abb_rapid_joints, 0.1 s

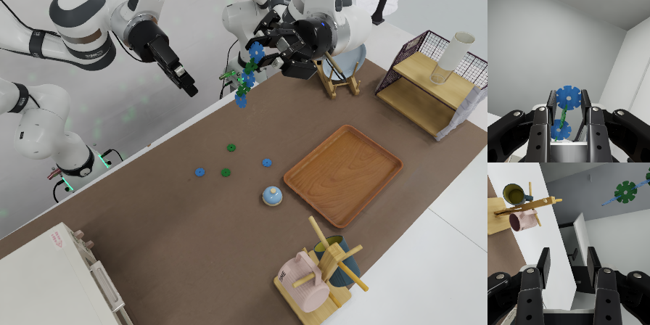R joints 50 -40 -2 -137 -79 132 12, 426 -140 499, 97 4 -25, 26 -26 93, 41. L joints -34 10 0 -85 -114 117 83, 569 -81 633, 6 -95 31, -93 6 36, 32. Camera 877 -376 957, -42 36 -83, 65 76 -1
T_ROB_R: MoveAbsJ [50.0,-40.2,-1.9,-137.2,-78.9,132.0,12.4], vmax, fine, tool0;
T_ROB_R: g_MoveTo 41.2;
T_ROB_L: MoveAbsJ [-34.4,9.9,0.4,-85.0,-113.9,117.4,83.1], vmax, fine, tool0;
T_ROB_L: g_MoveTo 32.0;

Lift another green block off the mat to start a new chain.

T_ROB_R: MoveAbsJ [52.6,-37.7,-0.8,-137.0,-71.7,128.9,4.2], vmax, fine, tool0;
T_ROB_R: g_MoveTo 41.4;
T_ROB_L: MoveAbsJ [-32.6,3.2,1.9,-93.6,-109.2,115.2,77.2], vmax, fine, tool0;
T_ROB_L: g_MoveTo 0.3;
